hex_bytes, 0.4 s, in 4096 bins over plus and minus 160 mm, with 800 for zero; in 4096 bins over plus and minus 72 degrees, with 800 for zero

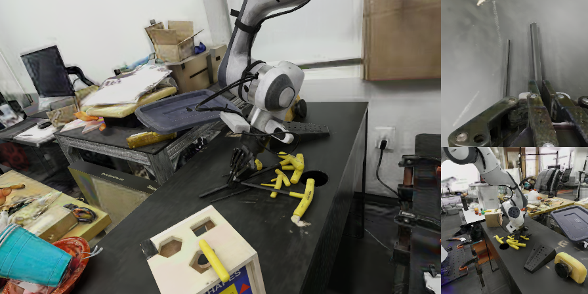R -69 447 625, -62 75 -22, -27 6 96, 10. Camera 463, -11 47 88, 98 22 0

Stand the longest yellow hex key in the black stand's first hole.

8E48246158008097E7FF4
